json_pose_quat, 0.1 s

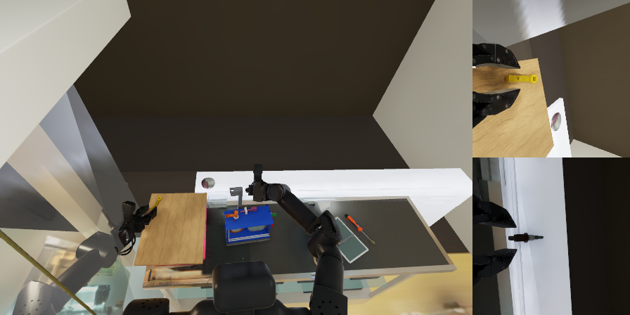R 665 -119 111, 57 -2 -82, -5 -100 -1, 39. L 540 409 144, 83 -23 -51, -27 -96 -1, 37. Camera -85 24 1179, 68 -4 -73, -3 -100 2
{"right": {"position": [0.665, -0.119, 0.111], "rotation": [0.004, 0.954, -0.027, 0.299], "gripper": 0.039}, "left": {"position": [0.540, 0.409, 0.144], "rotation": [0.062, 0.859, -0.121, 0.493], "gripper": 0.037}}

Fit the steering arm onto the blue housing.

{"right": {"gripper": 0.040}, "left": {"position": [0.547, 0.407, 0.139], "rotation": [0.064, 0.859, -0.120, 0.493]}}
